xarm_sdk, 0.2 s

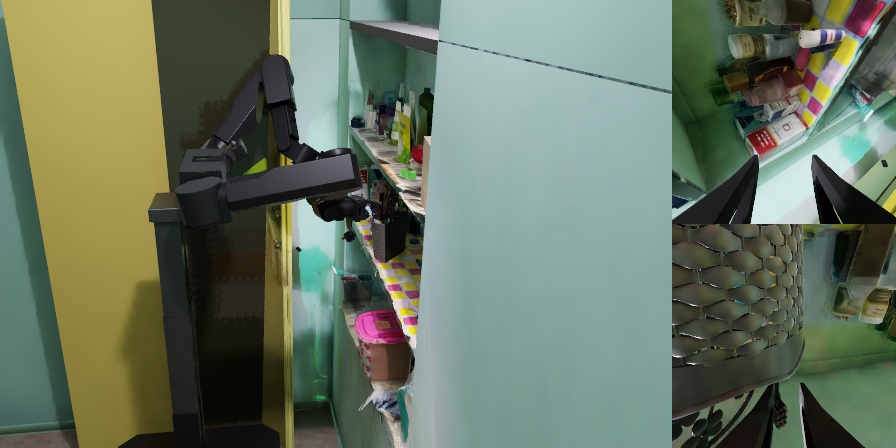R 507 33 150, 96 26 -5, -27 96 -6, 19. L 407 203 196, 69 44 -57, -56 -17 -81, 41. Camera 128 -1757 758, 13 93 -34, 99 -14 0
right.set_servo_cartesian([507.0, 33.3, 150.4, -131.5, 85.5, -116.1])
right.set_gripper_position(163)
left.set_servo_cartesian([406.7, 203.0, 196.0, -125.2, 7.3, -63.0])
left.set_gripper_position(346)

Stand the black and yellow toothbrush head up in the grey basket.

right.set_servo_cartesian([506.7, 34.0, 150.7, -128.8, 85.7, -113.4])
right.set_gripper_position(181)
left.set_servo_cartesian([406.6, 202.7, 195.8, -125.2, 7.3, -63.1])
left.set_gripper_position(347)
